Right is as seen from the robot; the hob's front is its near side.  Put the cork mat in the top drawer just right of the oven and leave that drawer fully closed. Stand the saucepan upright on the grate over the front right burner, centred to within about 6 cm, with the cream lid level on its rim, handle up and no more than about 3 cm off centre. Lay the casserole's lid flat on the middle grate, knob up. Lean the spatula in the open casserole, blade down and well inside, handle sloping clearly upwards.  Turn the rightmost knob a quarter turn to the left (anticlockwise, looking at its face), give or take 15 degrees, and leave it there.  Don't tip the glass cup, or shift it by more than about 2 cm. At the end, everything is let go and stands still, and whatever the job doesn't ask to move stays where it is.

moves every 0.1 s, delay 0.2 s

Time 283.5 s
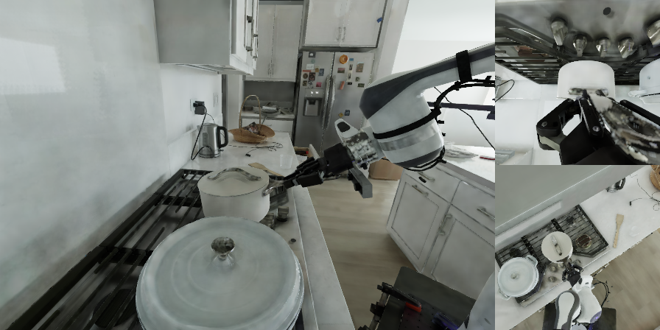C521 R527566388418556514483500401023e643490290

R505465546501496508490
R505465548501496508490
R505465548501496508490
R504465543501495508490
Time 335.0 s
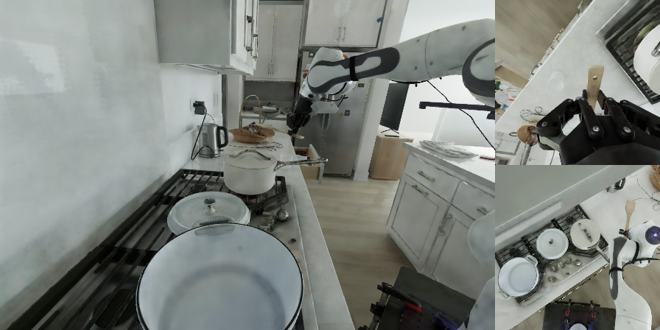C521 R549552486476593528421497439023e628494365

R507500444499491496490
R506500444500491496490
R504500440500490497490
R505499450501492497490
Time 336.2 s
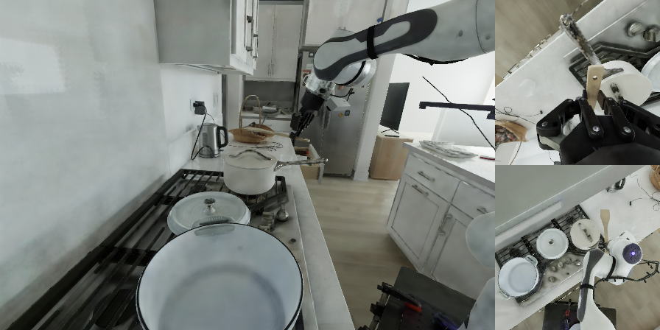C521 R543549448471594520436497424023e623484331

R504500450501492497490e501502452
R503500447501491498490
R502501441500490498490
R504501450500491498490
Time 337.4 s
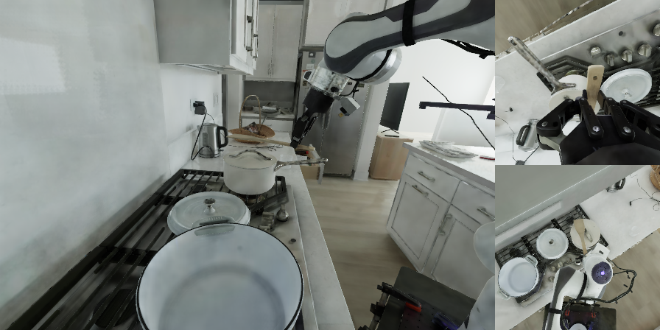C521 R537547413469594515452498412023e625486303

R504502451498490498490e513509470
R503503449498489498490
R502503443497488499490
R503504453497490499490
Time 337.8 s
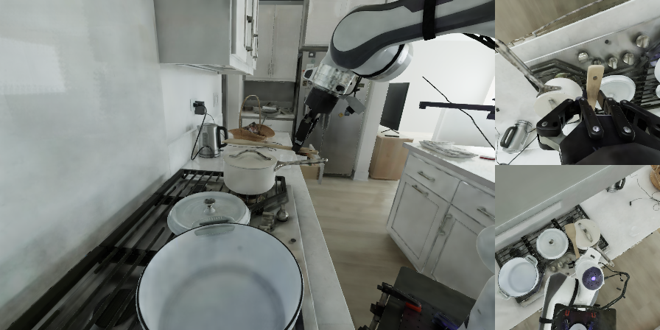C521 R536547401469595511458497409023e628487297

R504503451497489499490
R504503449496489498490
R503503444496487498490
R504503454497489498490
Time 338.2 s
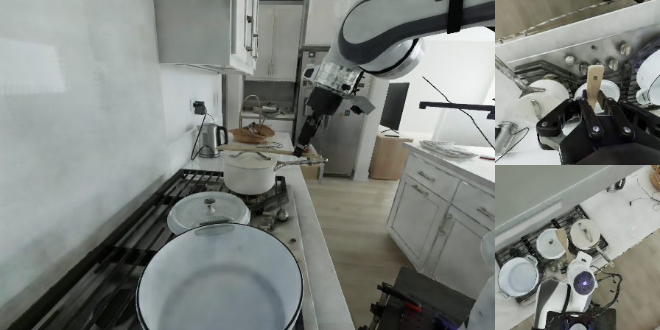C521 R534547389469595506466494406023e632489292

R504503453497489499490
R504504450496489499490
R503504445495488498490
R504504454497490499490
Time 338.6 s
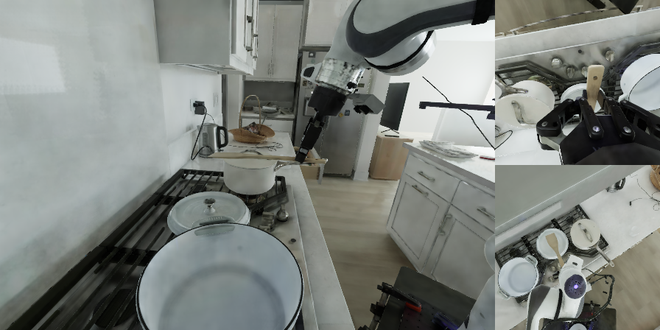C521 R533546377470596500473492404023e635490289

R504503453497489499490
R504504451496489499490e515508486
R503504445496487498490e516508487
R503504455496489499490
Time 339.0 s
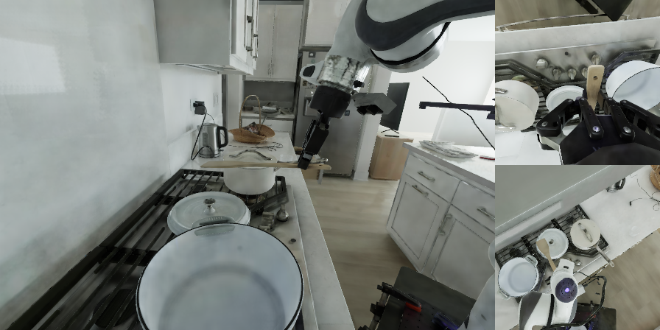C521 R532546365472596494481488403023e638492286

R503503453496490499490
R504503451496490498490
R503503446495489498490
R504503455496490498490
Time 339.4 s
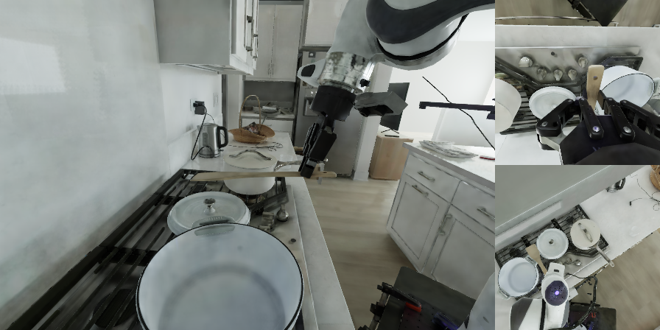C521 R530546353474596488490485402023e642492286

R503503454496490498490
R502504451496490498490
R500504445496489498490
R501503455497490498490
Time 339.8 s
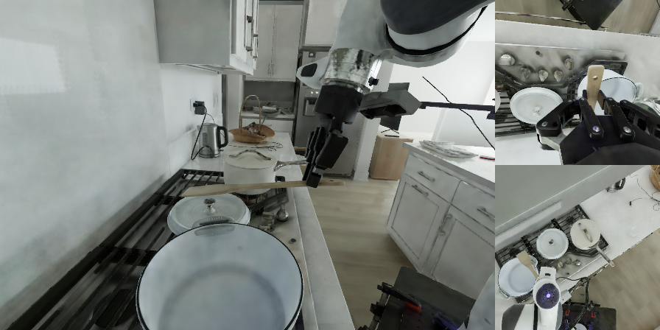C521 R530546341476595482498481402023e645493285

R502506456498491494490
R502508459498492490490
R501509460498492488490e489495505
R500513469500494483490
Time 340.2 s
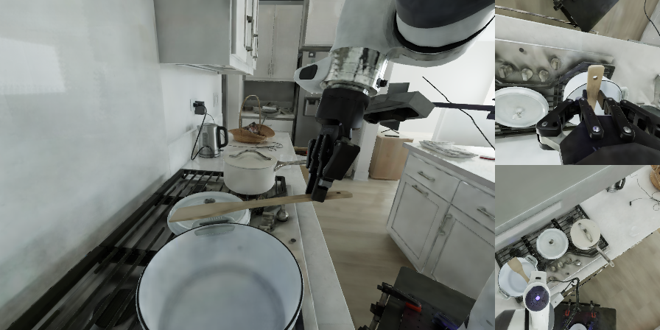C521 R529547330480595478505478403023e646493285

R501516479501496479490
R501514487501497481490
R500512492501498482490
R501509495500498483490
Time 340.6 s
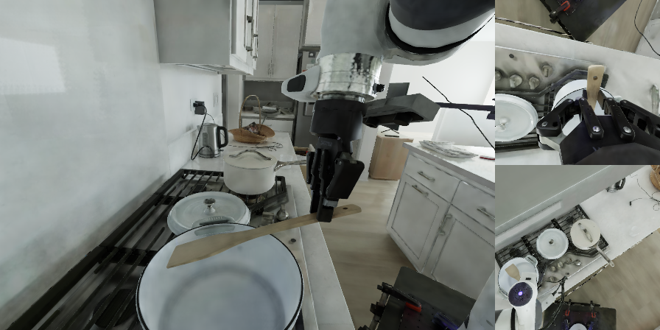C521 R529550322492597478506478403023e644492287

R502508495501499483490
R502507494501499484490
R502507493501498485490
R503506493501498485490
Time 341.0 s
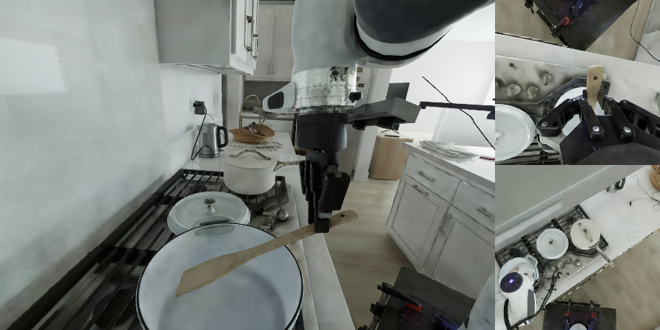C521 R529555321506598479504479402023e637489293

R503504494501498488490
R503501494500499491490
R503498495499499494490
R505497496500499495490
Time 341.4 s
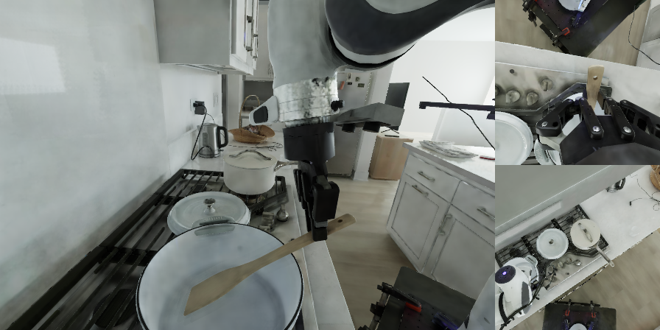C521 R529558321518597481501480402023e631487298

R505497496500499496490
R506497495501498496490
R506498495501498496490
R506498495500498496490
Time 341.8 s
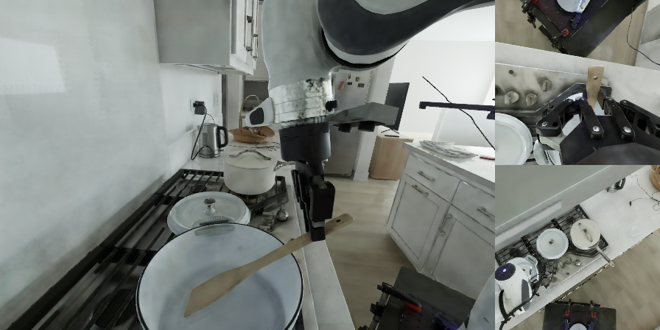C521 R528558321519596480501479402023e630486300

R506498495500499496490
R506498496500499496490
R506498496500499496490
R506498496500499496490
R506498495500498496490
R506498495500498496490
R504498496501499497490
R503498497
R503498498
R504499498
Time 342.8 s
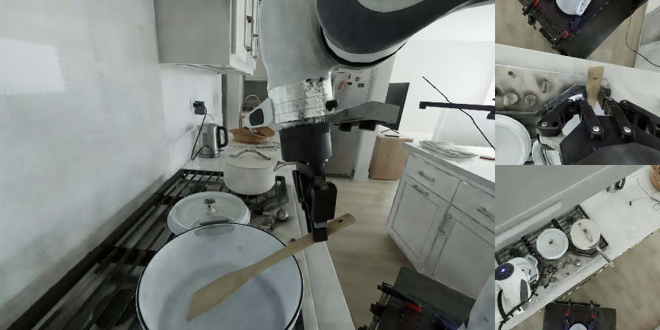C521 R529558320521596480501480402023e629486300

R504499498
R504499497
R504499497
R504499497
R504499497
R503499498
hold
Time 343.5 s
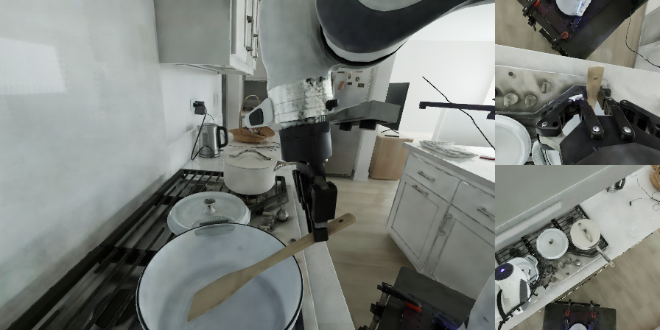C521 R529557320522596480501480402023e629486300

hold
hold
hold
hold
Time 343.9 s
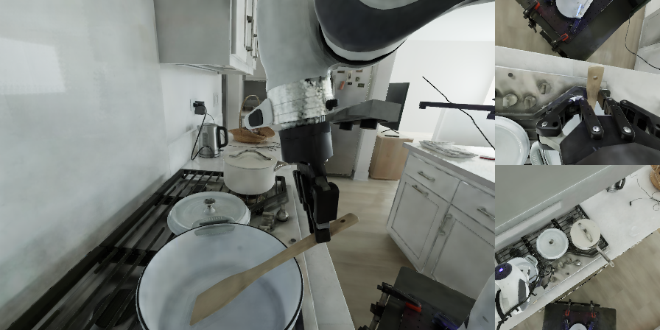C521 R530557319523595481501480402023e629486300

R500505500
R500509500
R500514501
R500518501
R500521502
R498523502
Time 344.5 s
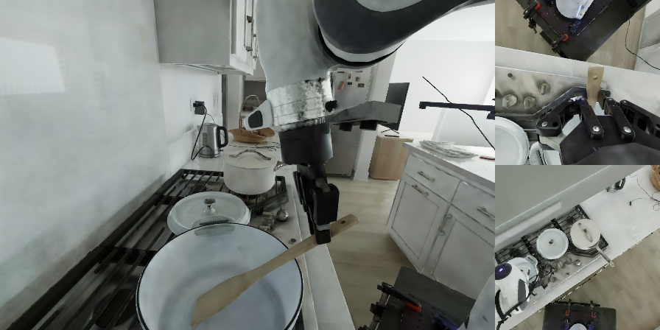C521 R530558319524595481501480402023e628486300

R497519502
R496515502
R496511502500499503521
R495509502500499503521
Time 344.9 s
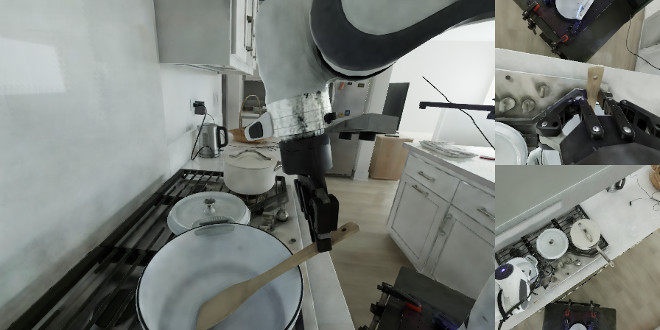C521 R531561319525595481500480402023e628486299

R495509502500499503521
R496509502500499503513
R496509502
R496509502
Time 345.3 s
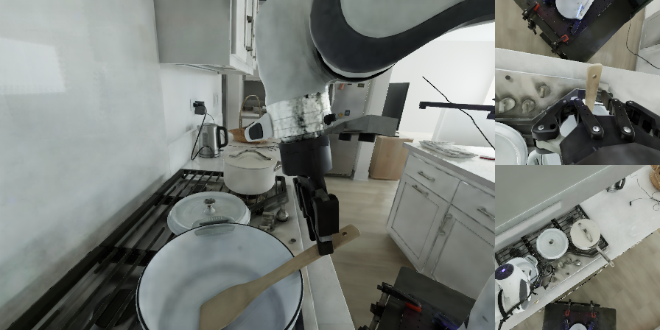C521 R531562319525595481500480402042e628486299

R496509501
R496509501
R497508501
R498507500
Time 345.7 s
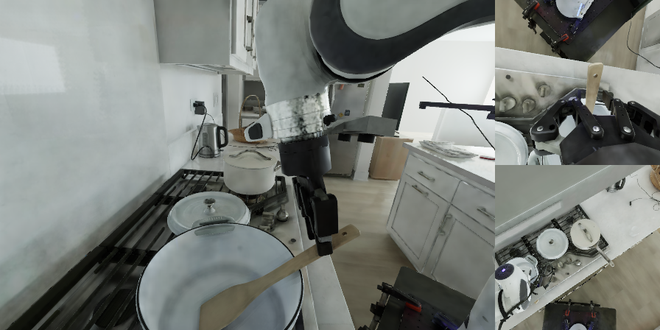C521 R530562319524595481500480402044e628486299

R498506500
R498506500
R500494503
R501483507
R510476518
R518471527
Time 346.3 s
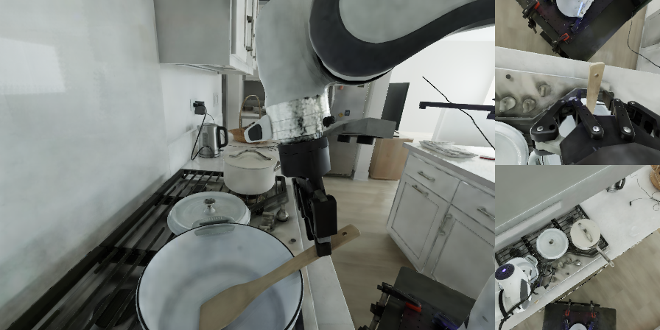C521 R530563320524595481500480402044e628486299

R525471531
R528475532
R527479530
R525483526
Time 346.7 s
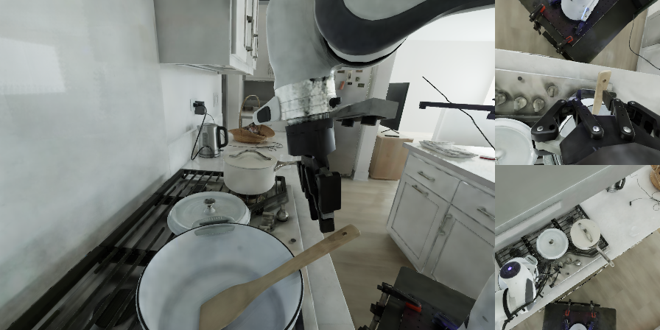C521 R534556328522596481500481402044e630487298

R523487521
R519490516
R518492513
R516494511
